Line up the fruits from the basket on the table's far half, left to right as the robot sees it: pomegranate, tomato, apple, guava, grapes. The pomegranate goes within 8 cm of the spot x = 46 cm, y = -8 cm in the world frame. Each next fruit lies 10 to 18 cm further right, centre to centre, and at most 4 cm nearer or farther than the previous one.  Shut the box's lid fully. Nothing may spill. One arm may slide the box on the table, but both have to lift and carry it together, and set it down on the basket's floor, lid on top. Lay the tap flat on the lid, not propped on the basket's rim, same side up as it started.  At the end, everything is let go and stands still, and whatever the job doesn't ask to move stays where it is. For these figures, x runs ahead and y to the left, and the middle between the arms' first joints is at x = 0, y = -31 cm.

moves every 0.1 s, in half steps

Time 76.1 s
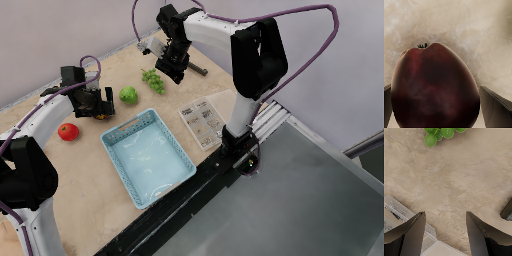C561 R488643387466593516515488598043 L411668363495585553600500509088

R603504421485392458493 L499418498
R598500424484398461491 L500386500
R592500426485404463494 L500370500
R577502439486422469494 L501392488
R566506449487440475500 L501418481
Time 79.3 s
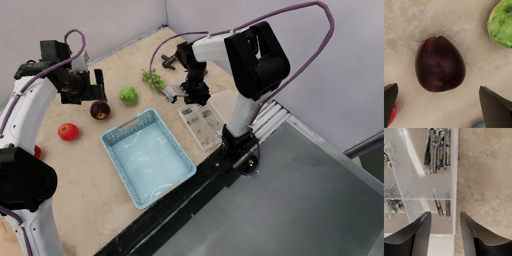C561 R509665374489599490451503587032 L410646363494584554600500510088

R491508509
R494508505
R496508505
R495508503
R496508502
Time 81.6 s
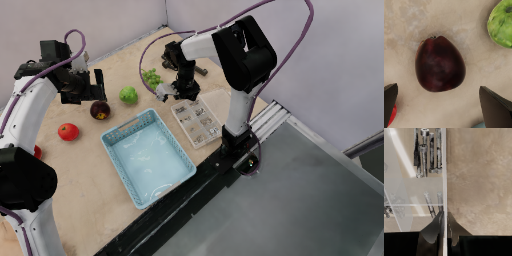C561 R501666377491599492450503586002 L410646363494584554600500510088

R465500498
R479500502
R483500502
R483500502497502504530
R485500501497500504530
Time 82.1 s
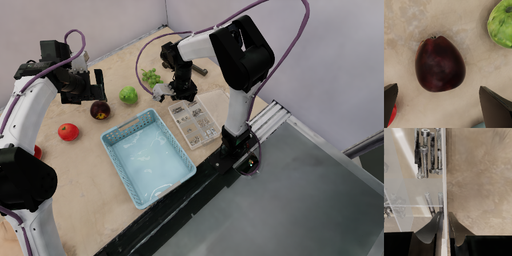C561 R498667376490599491451503587017 L410646363494584554600500510088

R488498502499498503525
R494494505
R497492508
R501494506
R501494506
R501494506
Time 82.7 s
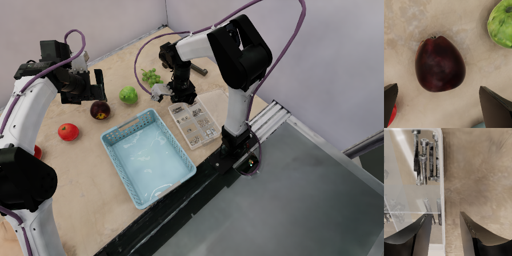C561 R496667376489599490451503587031 L410646363494584554600500510088

R502496504
R504486503 L516494496500504500500
R505476502 L530488493500510500500
R508448503 L572470482500524500500
R512420501 L612452473500538500500
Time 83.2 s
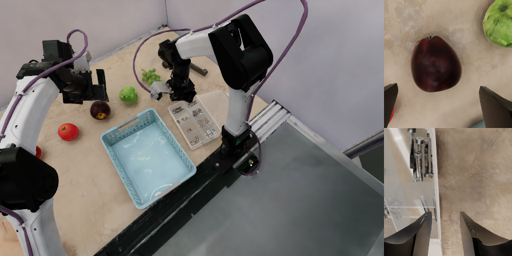C561 R495663378488599492451501587031 L414646363496584554600501506088

R529408498500514504500 L654446457500554500492
R545408495495528507500 L677444445500564500492
R570434490486558516518 L682462438499566498479
R585456489478586527518 L676482439497566499485
R589472489473606539527 L673500438496566500475
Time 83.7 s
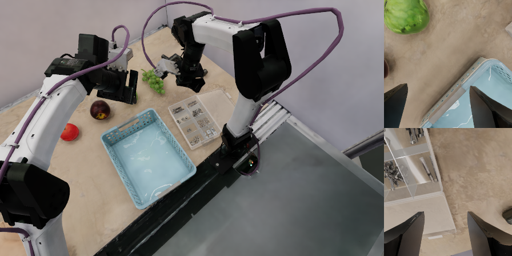C561 R504648381475597498477496597050 L448637357517582554595501470065

R589484485470616545515 L671508439496568500485
R581492482468620551524 L671508439496568500475
R574494486470622554514 L671510439497568499485
R566496492473620557523 L669520443497568499482
R563498499478618557514 L667536448496568500491
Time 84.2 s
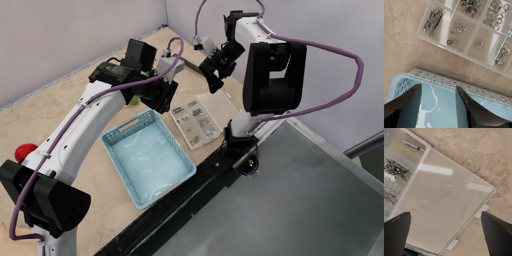C561 R525645380454588515552513584083 L482634348538580546576502434033

R554512499480602551510 L656570452493564504494
R546524498484588547500 L643596450489558506500
R529528498488562538500 L603594455489546506500
R515524499494544528500 L571574467490534503500
R502512504499524519500 L535542481494522501500
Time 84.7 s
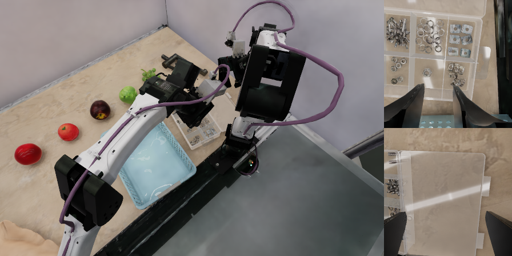C561 R535648379449580532581533548088 L506646341548582531553501415030

R495508503503512514500 L513520495497512499500
R494504501503506510500 L502516495496508500500
R495506498502504508500 L501518493494506501500
R494506497500502509500 L501518493494506501500
R495508496499502507500 L501520493494506501500
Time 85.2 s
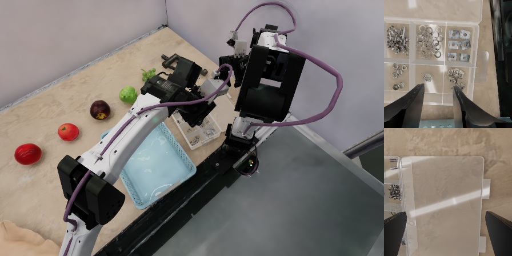C561 R534648380448578534582534546088 L507645342550581531551502414030

R495506496501502506500 L499526489492504502500
R496504497 L497526490492504502500
L496518493
L495510496
L495506498
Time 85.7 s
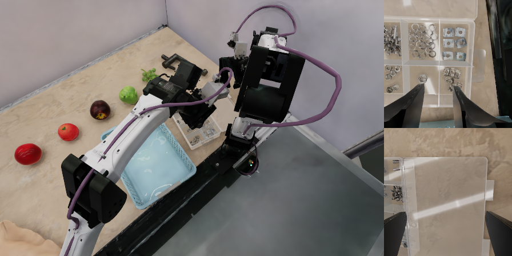C561 R534649380446577535581537546088 L508647340550582527548500412030

L496504500
L496504500
L496504502
L496504502
hold
hold
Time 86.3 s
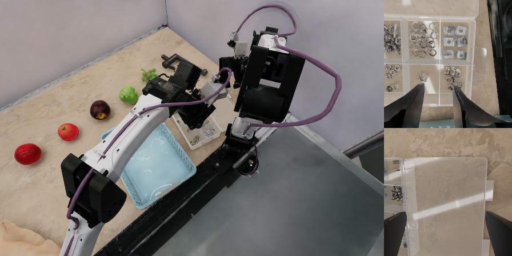C561 R534649380446577535581536546088 L507648340550582527548500412030

hold
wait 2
R502520499 L494520501499498503500
R504542500 L490540503
R504560500 L491558505
R505568502 L495552512
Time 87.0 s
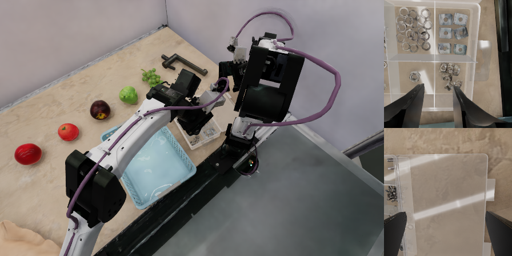C561 R534654379446577534581537545088 L505658338547586522549496413030

R504566507 L502530521512498496500
R503562510 L509516525515500494500
R501556511 L511506526515500494500
R501552511 L510508524515500494500
R500542509 L508502520513500495500
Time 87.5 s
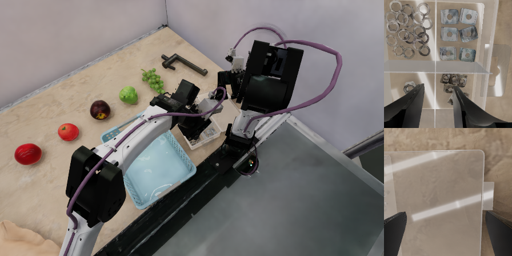C561 R534664378446577535581537545088 L505667338547585523549496413030

R500534509 L506498520512500496500
R499522507 L506486520512500496500
R497516504 L508480519512500496500
R496516497 L504482516510500497500
R495516496494498501500 L502482512508500498500
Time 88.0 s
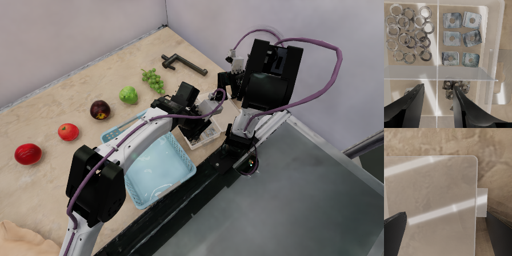C561 R534666380447576537582535546088 L506668339548584524549497413030

R497516495494498501500 L501482511508500498470
R496516493494498501500 L501482511506498499470
R496516493493498499500 L500484509506498499482
R498516492493498499500 L500484504
R498516492493498499500 L501484502
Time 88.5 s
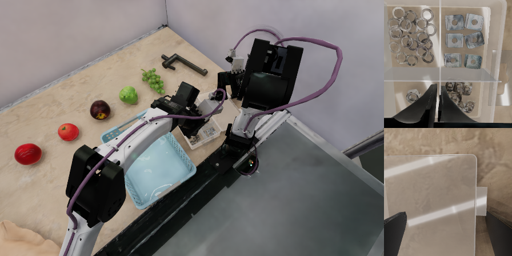C561 R534666380446575537581535546088 L506669340548584526548500412002

R498516492493498499500 L501484502
R491514487493498499500 L501490502
R484512482493498499500 L503494501
R476510476495498498500 L503496501
R473510471492500497500 L503496501
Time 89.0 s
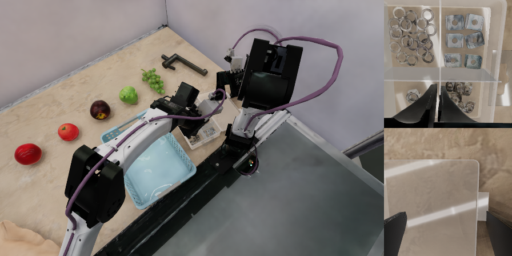C561 R533666381445575538581535547088 L505669340548584527548500413002

R500500500500500500500 L500500500500500500499
R500500500
R505500502
hold
R504500498
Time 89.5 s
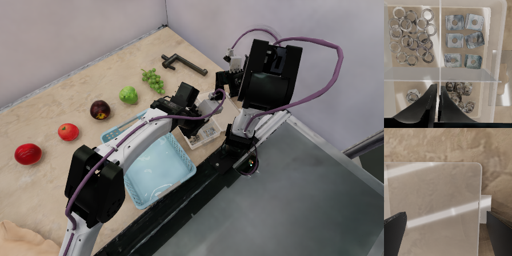C561 R532666381445575538581535548088 L505669340548584527548500413002

R504500498
R497502481493500499500 L500514500
R491504466487502498500 L500528500
R491498466487502498500 L500528500
R494494467487502498500 L500528500
R497482472488502499500 L500528500
R500470478490502498500 L500528500
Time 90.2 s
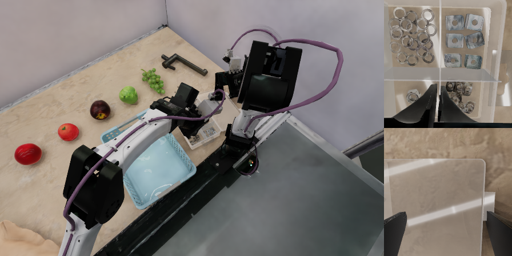C561 R532666380446576537581536547088 L506669340548583527549501413002

R501458481492502497500 L500528500
R504446491 L500526500
R503436494 L500526500
R504432500 L500526500
R505434506 L499526498
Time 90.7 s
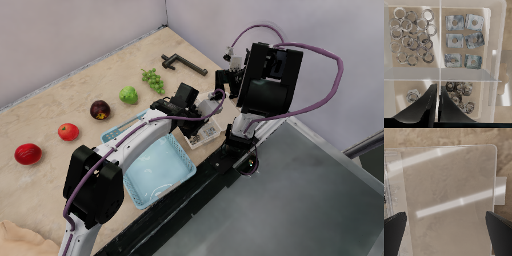C561 R531661377445578531581539544088 L506668341549583528549501413002

R505438509506500499500 L499526498
R519450515511500492500 L499526498
R533458523515500485500 L498526496
R544468531518500479500 L498526496
R551472536521500475500 L498526496
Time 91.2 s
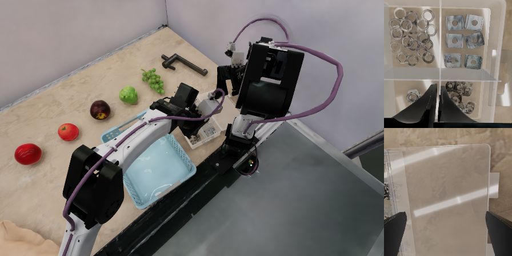C561 R534658378448579532582536544088 L506668341549582528549501413002

R541474530520498478500 L498526496
R533474528518498484500 L497526495
R525472525519498488500 L498524496
R520470526518498491500 L498524496
R520470526516498492500 L498524496
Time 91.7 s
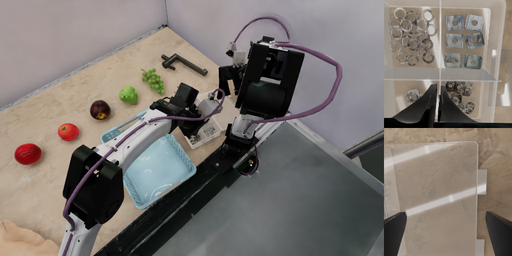C561 R536658379451581533583532545088 L506668341549582528549501413002

R518470525516498492500 L498524496
R516472521514500493500 L497524495
R508480511509500495500 L497524495
R503488505 L497524495
L497524495
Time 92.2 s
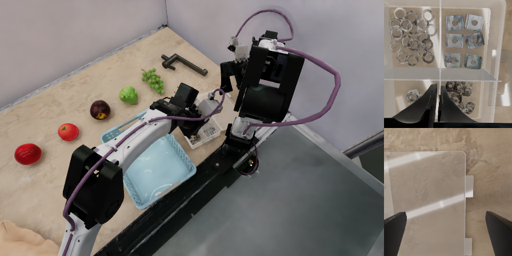C561 R539654382454580539584525548088 L506668341549582528549501413002

L497524495
R498502496 L497524495
R498502496 L497524495
R498502496 L497524495
R498502496 L497524495
R498502496 L497524495
L497524495
L497524495
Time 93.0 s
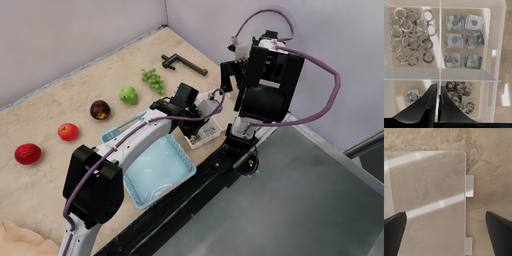C561 R538654382454580538584525548088 L506668341549582528549501413002

L497524495
R489526497497500504500 L497524495
R478550493497500508500 L497524495
R471562488493500513500 L497524495
R466570482489500517500 L497524495
R458546484492500520500 L497524495
R451528485497500520500 L497524495
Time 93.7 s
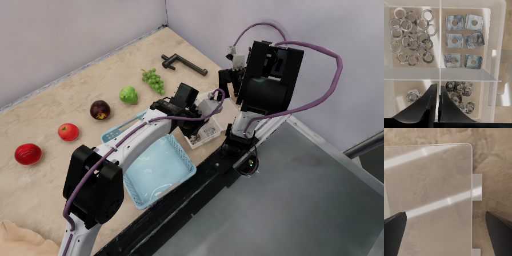C561 R536663379451580535584531545088 L506668341549582528549501413002

R448508482499500516500 L497524495
R448496482500498513500 L497524495
R459474487501498511500 L497524495
R468460490500500509500 L497524495
R472450485494498505500 L497524495
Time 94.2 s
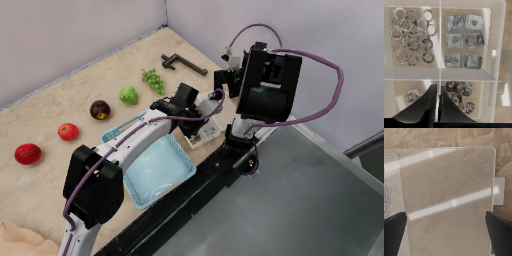C561 R531661377449579534583534545088 L506668341549582528549501413002

R471440488493496504500 L497524495
R469430492489494497494 L497524495
R467430485485494492494 L497524495
R460434489476494485479 L497524495
R458436493474494480483 L497524495
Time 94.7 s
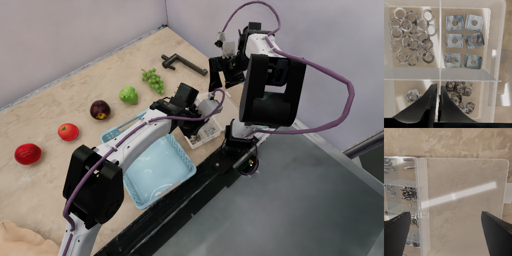C561 R525647379450582529581532550073 L506668341549582528549501413002

R452442498472496476471 L497524495
R449454498470500473482 L497524495
R453468488472504472480 L497524495
R458474479474506473492 L497524495
R473484478481508476492 L497524495
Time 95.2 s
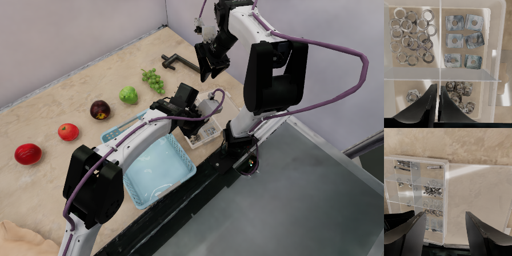C561 R514636381461591516582526552043 L506668341549582528549501413002

R485490481484508482500 L497524495
R497500486489508488500 L497524495
R502504490491506491500 L497524495
R501506493495504494500 L497524495
R498504496495502496500 L497524495
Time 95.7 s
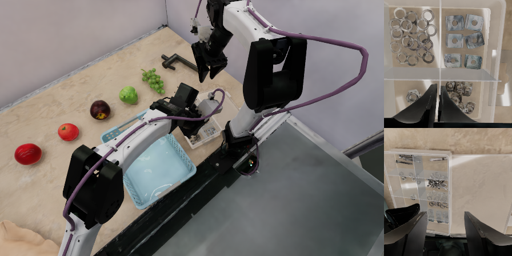C561 R513635379467594513584523548041 L506668341549582528549501413002

R496504497 L497524495
R496504500 L497524495
R496504500 L497524495
L497524495
L497524495
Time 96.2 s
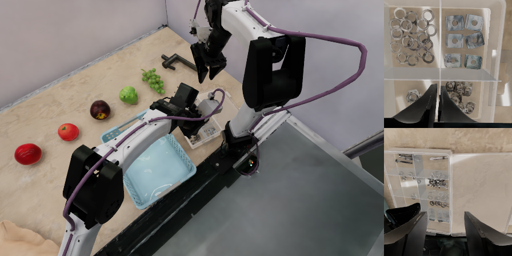C561 R513635378468594511585523548041 L506668341549582528549501413002

L497524495
L497524495
L497524495
L497524495
R507504501505502504506 L497524495
R515510499507502510506 L497524495
R539524497517506523524 L497524495
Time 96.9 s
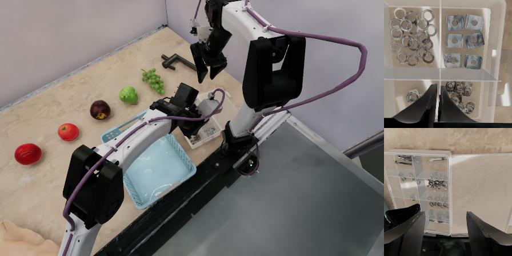C561 R514636379467594513585523547048 L506668341549582528549501413002

R560536493525508534520 L497524495
R572546496533506541537 L497524495
R566548506539500545524 L497524495
R550556517536492538517 L497524495
R537562523531488529500 L497524495
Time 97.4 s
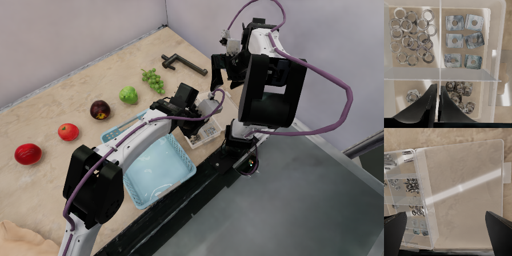C561 R530646377453584528586535538088 L506668341549582528549501413002

R524566528525484518500 L497524495
R519572528519484515500 L497524495
R511576521516488509500 L497524495
R503576514515492508500 L497524495
R494568505514492506500 L497524495
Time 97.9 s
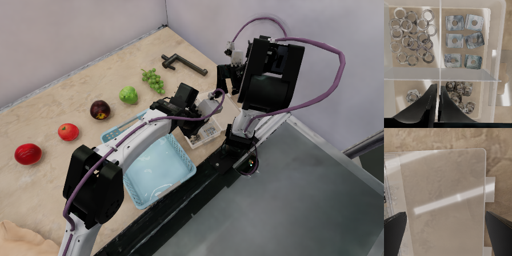C561 R534660379448580530582537543088 L506668341549582528549501413002

R491560505513494507500 L497524495
R491542505512494505500 L497524495
R490530503510496506500 L497524495
R489516501510496506500 L497524495
R490512498506496508500 L497524495
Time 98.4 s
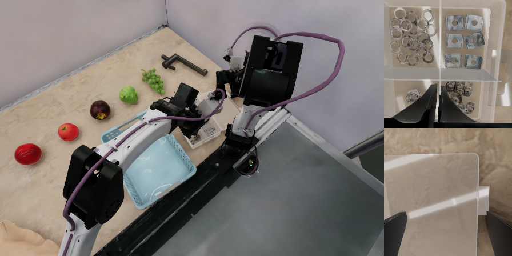C561 R534666381448579533582535545088 L506668341549582528549501413002

R484508491504496507500 L497524495
R475508484502496508500 L497524495
R471506479502496508500 L497524495
R466506475502498508500 L497524495
R467504472500498509500 L497524495
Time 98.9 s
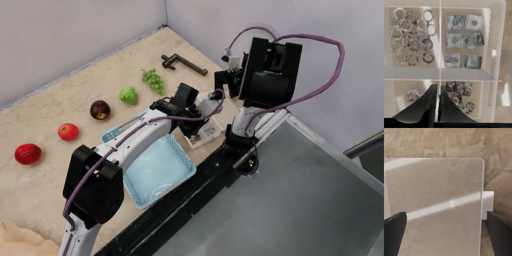C561 R532666381448579534581534547088 L506668341549582528549501413002

R470504473497500508500 L497524495
R477506478497500508500 L497524495
R479506477497500508500 L497524495
R479504477498498510500 L497524495
R481504476497498511500 L497524495
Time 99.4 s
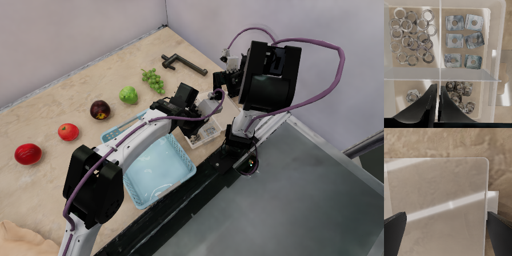C561 R531666381449579535582533547088 L506668341549582529549501413002

R481504476496498509500 L497524495
R479504477496498509500 L497524495
R481504476496498509500 L497524495
R482504478494498510500 L497524495
R483504480492498511500 L497524495
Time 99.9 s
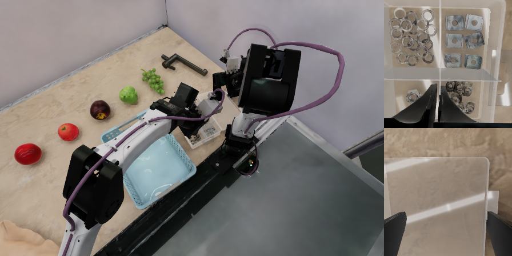C561 R531666380449578537582531548088 L506668341549582529549501413002

R482502482492498511500 L497524495
R484502482491498509500 L497524495
R484502483491498509500 L497524495
R484502483491498509500 L497524495
R484502483491498509500 L497524495
R484502483493498508500 L497524495
R484502483493498508500 L497524495
R484504483493500508500 L497524495
R486504482493500508500 L497524495
R486504482493500508500 L497524495
R487504484491498509500 L497524495
R486504482491500509500 L497524495
R486504482490500507500 L497524495
R484504482490500507500 L497526495
R483504480490500507500 L497528495
R483498480490500507500 L497528495
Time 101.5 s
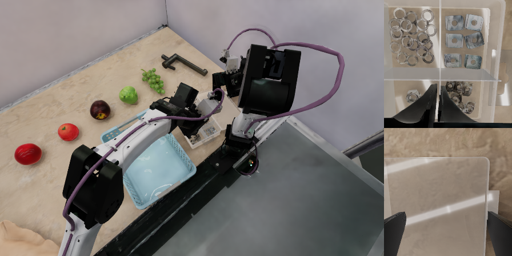C561 R531666381449577537582531549089 L506668341549582529550500413002

R483494480490500507500 L497528495
R485482481490500507500 L497528495
R488472481490500507500 L499528494
R491460482490500507500 L499528494
R491446482490500507500 L497528495
R491438482490500507500 L499528494
R492436480490500507500 L499528494497504504499
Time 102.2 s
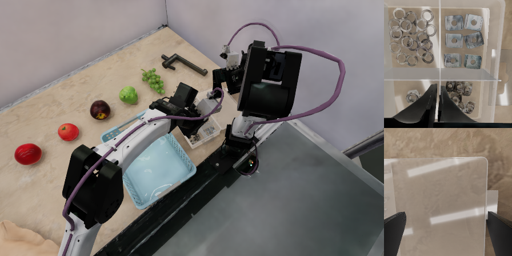C561 R531661382449577538582530549089 L505668341549582529551500414002

R491444478489500508500 L499528494498504505499
R491450475489500508500 L501528493498504505499
R504462482492500502500 L501528493498506505499
R517472489497502495500 L501528493498506505499
R528480497499502489500 L501528493498506505499
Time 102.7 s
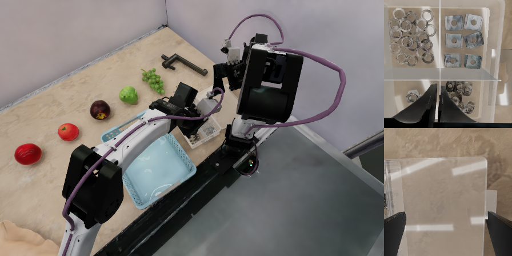C561 R531656382448577538581530550089 L505669341549582529551500414002

R539486505503502485500 L501528493498506505499
R539488505503504485500 L501528493498506505499
R537488505501504486500 L501528493498506505499
R535488506501504486500 L501528493498504505499
R533488507501504484500 L501528493498504505499
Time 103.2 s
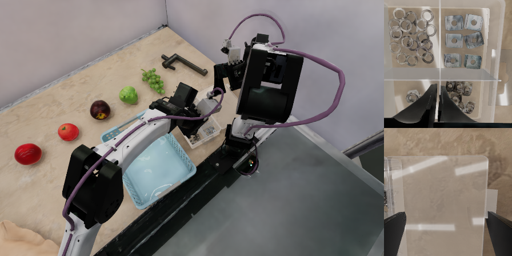C561 R531656382448577537580530552089 L505669341549582529551500414002

R533490507501506486500 L501528493497504504499
R533490507501506486500 L501528493498504505499
R531492508501506486500 L501528493498504505499
R529494512503504485500 L501528493498504505499
R525496516506502486500 L501528493497504504499
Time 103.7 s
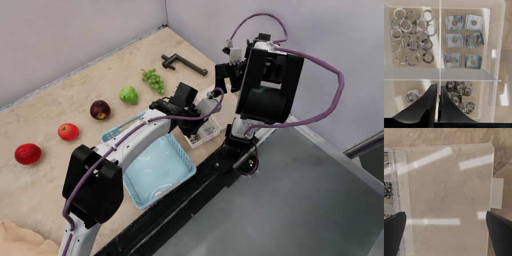C561 R532655378448579533581533548089 L506668342550582529550500414002

R524498524510502485500 L500528491496504505499
R525494534516502487500 L499528489497504506499
R521494536517502489500 L498528488497504506499
R516494535516500492500 L498528488497504506499
R510494528515500494500 L498528488497504506499
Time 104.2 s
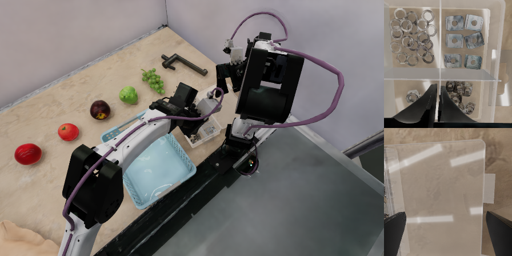C561 R535655380452581535583528548089 L506668342550581530550501414002

R506496520512498496500 L496528488495504507499
R501496511506498499500 L496528488495504507499
R500498504 L495528487495504507499
L495528487495504507499
L495528487495504507499
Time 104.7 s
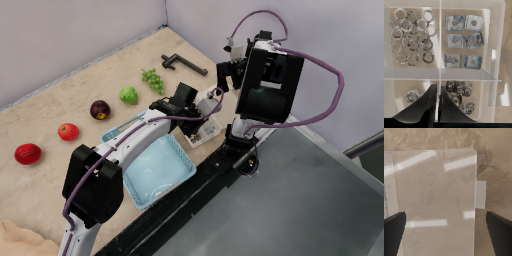C561 R535655382453580538583525549089 L506668342550581530550501414002

L495528487495504507499
R495520503497500504500 L495528487495504507499
R492544506496500509500 L495528487495504507499
R485556501491500514500 L495528487495504507499
R475568486487500518500 L495528487495504507499
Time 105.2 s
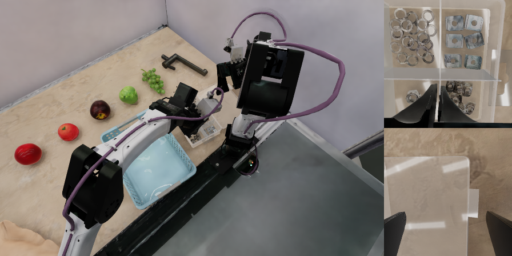C561 R536659384453580538583526550089 L506668342550581530550501414002

R462554470486500521500 L497528486495504507499
R454536468486500521500 L495528487495504507499
R451516467490502519500 L495528487495504507499
R449504468491502516500 L495528487495504507499
R455488467489500513500 L495528487495504507499
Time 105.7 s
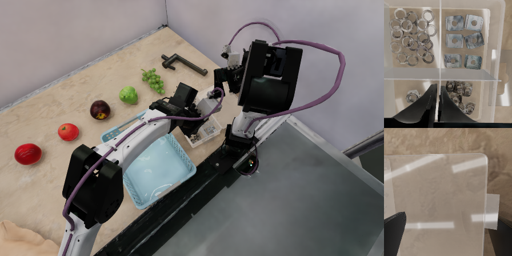C561 R532662382449578536582531549089 L506668342550581530550501414002

R463470472489500510500 L495528487495504507499
R467458472486500507500 L497528486495504507499
R466448470480498506500 L495528487495504507499
R458438468476496501493 L495528487495504507499
R455436465471494497493 L495528487495504507499
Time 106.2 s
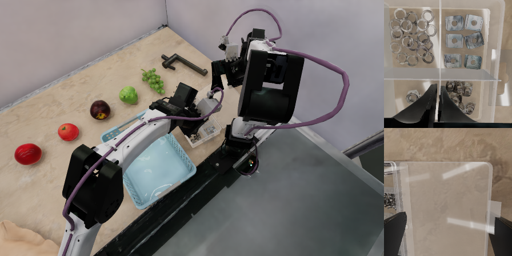C561 R529652383450579536582528550086 L506668342550581530551501414002

R447438467466494491479 L497528486495504507499
R441442470461494487483 L497528486495504507499
R436452473458496481470 L497528486495504507499
R439464474457500478481 L497528486495506507499
R447476469460504476480 L495528487495506507499
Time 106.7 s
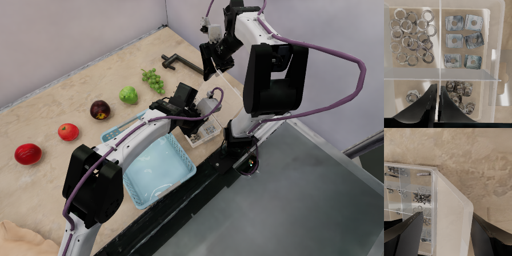C561 R517638385456587523579526556049 L506668342550581530551501414002

R456482464465506473492 L495528487495506507499
R473492462472508476492 L497528486495506507499
R484498465475510479500 L497528486495506507499
R497508472481510485500 L497528486495506507499
R502512478483510489500 L497528486495506507499
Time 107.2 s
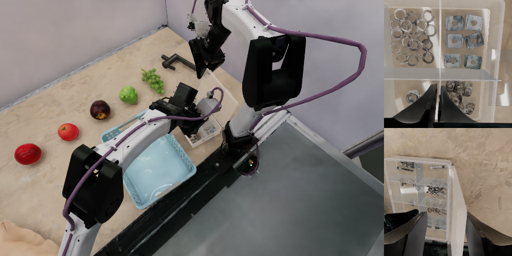C561 R511634382464592516582522553041 L506668342550581530551501414002

R503514480485508492500 L497528486495506507499
R502512483487506493500 L497528486495506507499
R500512487488504495500 L497528486495506507499
R500512487488504495500 L497528486495506507499
R499510489491502496500 L497528486495506507499
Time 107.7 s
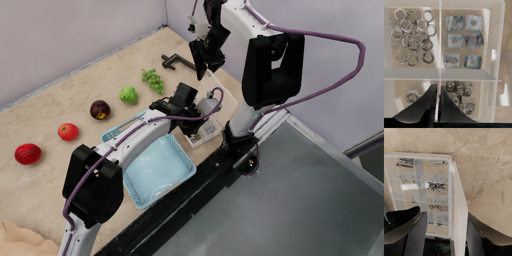C561 R511635381467593513583523550041 L506668342550581530551501414002

R500506491494502497500 L496528484495506507499
R500502496 L497528486495506507499
L497528486495506507499
L497528486495506507499
L497528486495506507499
